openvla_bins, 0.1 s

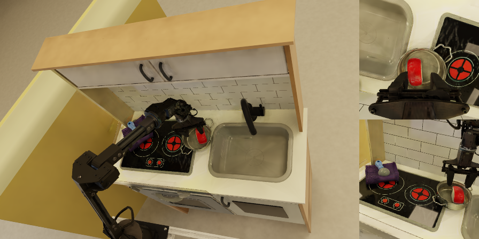R 44 36 920, 39 45 80, -92 25 31, 40. Camera 847, -40 -44 -81

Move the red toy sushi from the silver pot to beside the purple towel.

131 129 132 128 128 128 177
